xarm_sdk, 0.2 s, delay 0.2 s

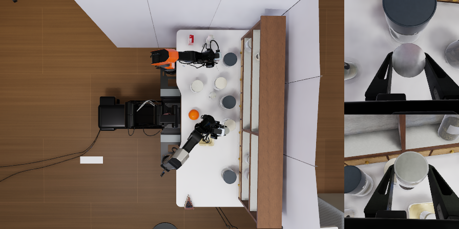R 339 -81 236, 87 -10 -48, -13 -99 -3, 43. L 297 362 115, 70 7 -71, 11 -99 0, 42. Camera 10 55 2001, 1 -3 -100, 100 2 1
right.set_servo_cartesian([338.8, -80.7, 236.3, -176.9, -61.2, -10.0])
right.set_gripper_position(388)
left.set_servo_cartesian([296.8, 361.9, 114.5, 179.9, -44.9, 6.3])
left.set_gripper_position(386)

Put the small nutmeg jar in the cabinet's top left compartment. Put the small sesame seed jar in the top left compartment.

right.set_servo_cartesian([311.5, -33.6, 193.1, -179.4, -60.6, -11.5])
right.set_gripper_position(258)
left.set_servo_cartesian([290.0, 327.1, 108.2, 179.7, -45.0, 8.2])
left.set_gripper_position(255)
